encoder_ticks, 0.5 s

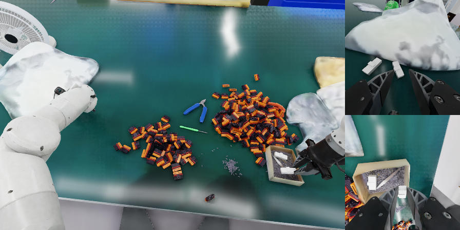R joints -132 49 80 -80 -112 18 -65, 344 -395 81, -19 29 -94, -97 9 22, 17. L joints -3 -52 54 -43 -175 -15 40, 593 581 40, 40 67 -63, 91 -35 21, 34. Camera 98 28 724, 56 6 -82, 10 -100 0
540,2605,2955,1133,774,2251,1308,17,2017,1457,2659,1555,56,1881,2499,34

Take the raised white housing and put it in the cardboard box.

540,2605,2955,1133,774,2251,1308,0,2018,1459,2659,1557,55,1880,2499,34
